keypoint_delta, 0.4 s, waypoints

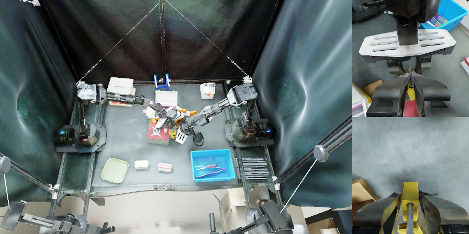R 29 1298 666, -24 96 10, -39 0 -92, 22. L 7 1220 677, 62 71 -34, -48 0 -87, 0. Camera 1340, 1 85 53, 100 -1 0

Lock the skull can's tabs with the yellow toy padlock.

R500500500496500490504500510 L500512498499501501499501501
